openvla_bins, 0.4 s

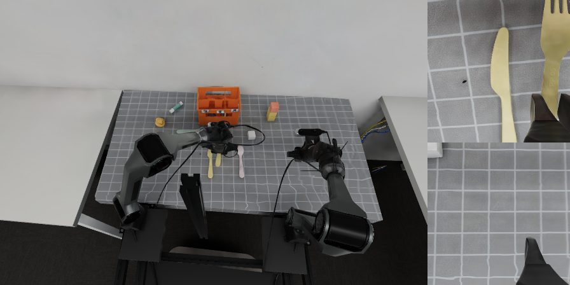R 340 46 894, 1 8 100, 100 2 -1, 34. L 25 39 990, 0 34 94, 99 12 -4, 15. Camera 941, 1 -49 -87

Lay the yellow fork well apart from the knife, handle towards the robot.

128 128 128 128 128 128 85 91 120 127 127 126 125 0
